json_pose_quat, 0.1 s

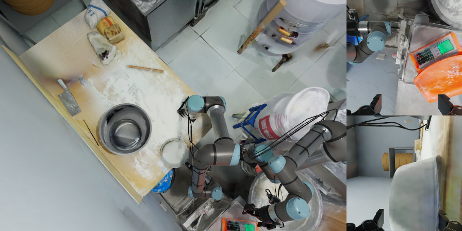R 349 -85 55, -5 -99 13, -2 -13 -99, 81. L 374 322 431, 50 -3 -87, 3 100 -2, 88. Camera 358 -181 1541, -15 -11 -98, -61 79 0
{"right": {"position": [0.349, -0.085, 0.055], "rotation": [0.023, -0.014, -0.660, 0.751], "gripper": 0.081}, "left": {"position": [0.374, 0.322, 0.431], "rotation": [0.256, 0.012, 0.966, -0.012], "gripper": 0.088}}

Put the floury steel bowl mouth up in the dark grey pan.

{"right": {"position": [0.348, -0.093, 0.106], "rotation": [0.026, -0.015, -0.610, 0.792], "gripper": 0.048}}
